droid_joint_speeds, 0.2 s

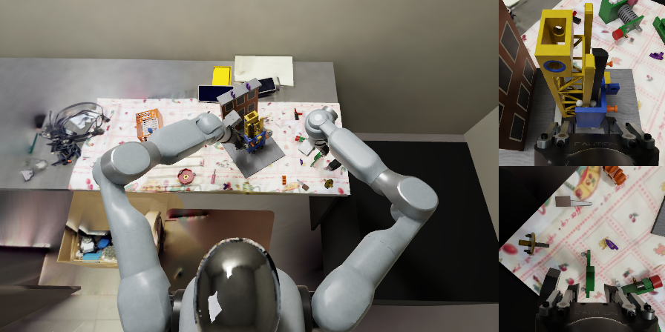R joints 27 44 -63 80 -18 7 -81, 583 -309 94, 18 -19 -97, 72 69 0, 38. L joints -47 -75 106 -71 -105 25 16, 637 -20 85, 27 -43 -86, -85 -52 0, 38. Camera -1 -19 1221, 43 -1 -90, -2 -100 0

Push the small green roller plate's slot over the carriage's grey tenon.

[-0.11, 0.02, -0.05, -0.11, -0.07, 0.02, 0.17, 0.63, 0.00, 0.00, 0.00, 0.00, 0.00, 0.00, 0.00, 1.00]
